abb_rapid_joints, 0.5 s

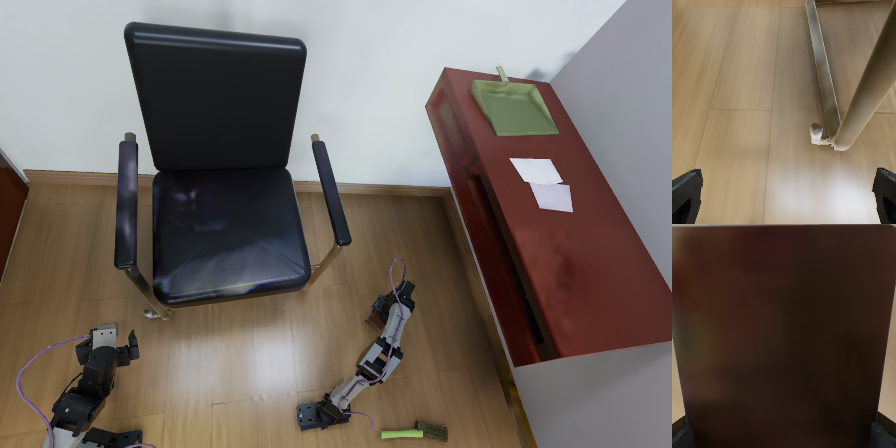R joints -40 115 95 -61 1 8, 321 -624 111, 11 -12 -99, -74 -67 -1, 64. L joints -22 52 59 -45 -20 -14, 277 301 291, 82 4 -58, 4 -100 -1, 90. Camera 6 -2 1460, 46 -30 -84, -15 -95 26
T_ROB_R: MoveAbsJ [-40.0,114.8,95.5,-61.1,1.0,8.0], vmax, fine, tool0;
T_ROB_R: g_MoveTo 63.6;
T_ROB_L: MoveAbsJ [-21.7,51.7,58.7,-44.8,-19.7,-13.8], vmax, fine, tool0;
T_ROB_L: g_MoveTo 89.6;

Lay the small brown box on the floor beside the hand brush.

T_ROB_R: MoveAbsJ [-59.8,90.2,64.9,-53.7,1.8,10.4], vmax, fine, tool0;
T_ROB_R: g_MoveTo 52.4;
